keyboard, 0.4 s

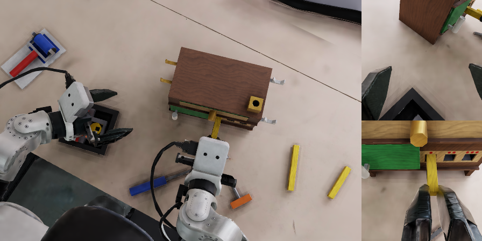R 60 777 111, 22 56 80, 97 -1 -25, 10. L -119 780 170, 87 39 28, 40 -27 -87, 82. Camera 832, 0 98 19, 100 0 0

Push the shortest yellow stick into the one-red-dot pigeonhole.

R> w2 x10
